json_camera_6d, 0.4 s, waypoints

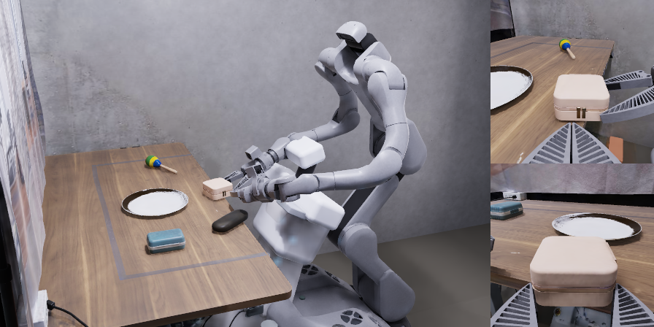R -77 104 2094, -75 52 -41, -60 -28 75, 91. L -49 116 1952, -57 10 81, 78 -22 58, 0. Camera 834, 0 -94 -34
{"right": {"position": [-0.077, 0.104, 2.094], "rotation": [-0.271, -0.808, -0.523, -0.605, -0.280, 0.746], "gripper": 0.091}, "left": {"position": [-0.049, 0.116, 1.952], "rotation": [-0.236, -0.971, -0.042, 0.785, -0.216, 0.581], "gripper": 0.000}}

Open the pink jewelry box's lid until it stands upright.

{"right": {"position": [-0.078, 0.106, 2.093], "rotation": [-0.265, -0.813, -0.519, -0.606, -0.278, 0.745], "gripper": 0.081}, "left": {"position": [-0.065, 0.122, 1.976], "rotation": [-0.232, -0.972, -0.040, 0.783, -0.211, 0.585], "gripper": 0.000}}
